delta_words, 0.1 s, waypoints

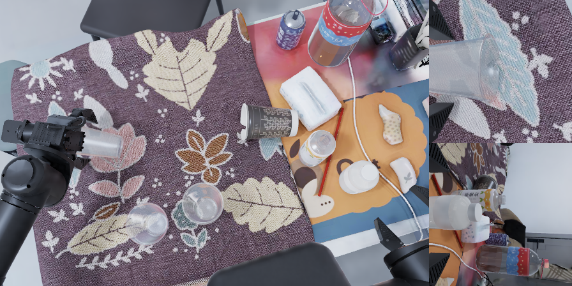R 392 919 106, -62 18 76, 77 0 63, 108. L -317 1000 259, 10 98 15, 16 -17 97, 89. Camera 1030, 0 97 25, 100 0 0

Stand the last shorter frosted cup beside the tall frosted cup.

R up 1 away 1 tipaway 0 close 1 L right 1 down 5 near 3 tipaway 0 open 1
